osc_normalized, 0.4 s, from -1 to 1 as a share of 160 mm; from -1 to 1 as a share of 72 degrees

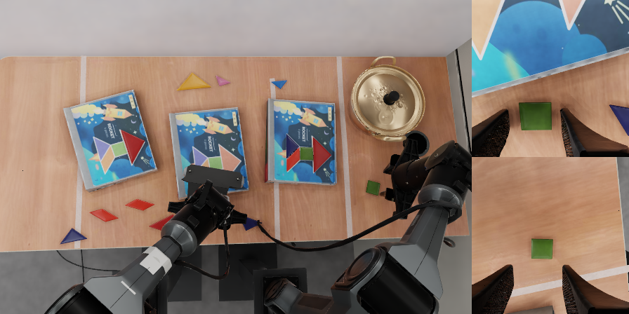R 243 -377 77, -2 1 -100, -97 23 2, 44. L 176 10 13, -2 1 -100, -15 -99 -1, 48. Camera 146 5 853, 19 -7 -98, 1 -100 7

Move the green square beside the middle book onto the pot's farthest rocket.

[0.000, 0.000, 0.000, 0.000, 0.000, 0.000, 0.11, 0.004, -0.004, 0.023, -0.004, 0.002, 0.008, 0.57]
